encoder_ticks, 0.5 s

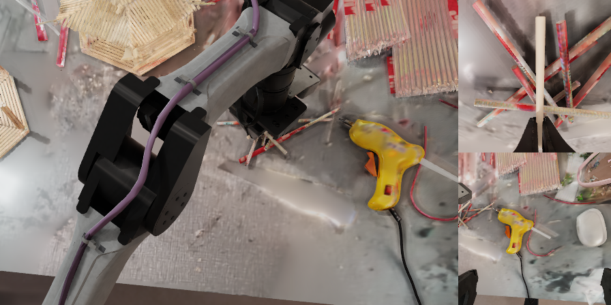R joints -14 75 90 -79 -7 -11, 273 -278 307, 45 1 -89, -2 -100 -3, 90. L joints -35 143 120 -77 -1 7, 358 -15 27, -14 13 -98, -67 -74 0, 3. Camera 9 -8 867, 35 3 -94, 2 -100 -3
1889,2899,3068,1146,1967,1926,90,1650,3677,3408,1171,2031,2128,3

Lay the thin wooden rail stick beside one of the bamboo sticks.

1889,2899,3068,1146,1967,1926,90,1661,3604,3392,1131,2035,2160,0
